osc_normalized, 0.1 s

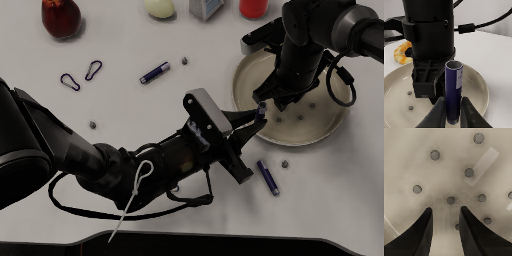R 357 -131 39, -3 -1 -100, 57 -82 -1, 23. L 281 -70 106, 57 -78 -24, -81 -59 0, 11. Camera -9 -8 715, 41 5 -91, 7 -100 -2

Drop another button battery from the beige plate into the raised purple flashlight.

[-0.004, 0.000, 0.002, 0.000, 0.000, 0.000, 0.52, 0.000, 0.000, 0.000, 0.000, 0.000, 0.000, 1.00]
